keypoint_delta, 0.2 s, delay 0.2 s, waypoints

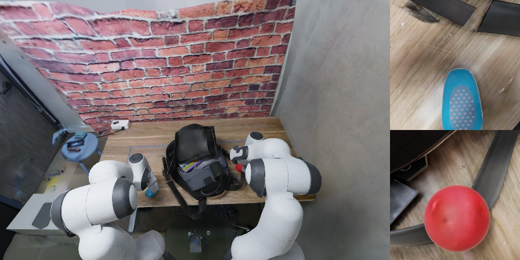R 307 1046 599, 0 100 0, 39 0 92, 77. L -316 1045 469, 0 100 -1, 68 0 -74, 72. Camera 1165, -2 76 65, 100 3 0

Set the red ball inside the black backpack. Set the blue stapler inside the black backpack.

R503503502501501494499501504 L488527484504501500495500503
